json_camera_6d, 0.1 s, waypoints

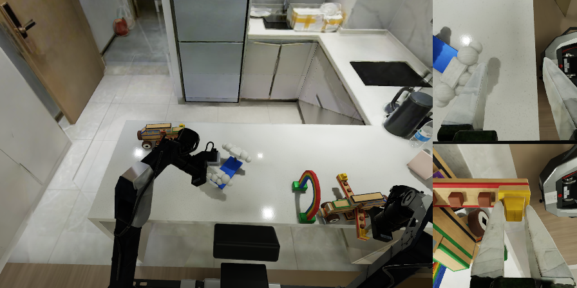R 564 328 838, 0 64 77, -29 73 -61, 18. L -11 123 818, 68 48 56, -3 77 -64, 50. Camera 957, 1 -64 -77
{"right": {"position": [0.564, 0.328, 0.838], "rotation": [0.956, 0.223, -0.188, -0.292, 0.735, -0.613], "gripper": 0.018}, "left": {"position": [-0.011, 0.123, 0.818], "rotation": [0.737, -0.417, -0.532, -0.025, 0.769, -0.638], "gripper": 0.050}}

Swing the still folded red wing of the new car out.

{"right": {"position": [0.583, 0.332, 0.835], "rotation": [0.987, 0.124, -0.103, -0.161, 0.758, -0.632], "gripper": 0.000}, "left": {"position": [-0.010, 0.124, 0.818], "rotation": [0.741, -0.414, -0.529, -0.028, 0.767, -0.641], "gripper": 0.050}}
